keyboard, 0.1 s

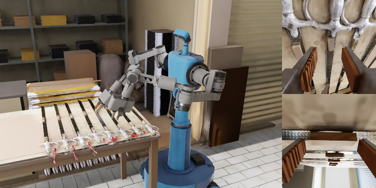R -322 783 1831, -64 73 -25, 37 1 -93, 56. L -156 694 1488, -39 90 19, -88 -30 -38, 26. Camera 806, 0 34 94, 100 0 0

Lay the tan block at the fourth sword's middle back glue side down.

R> z6 L> x1
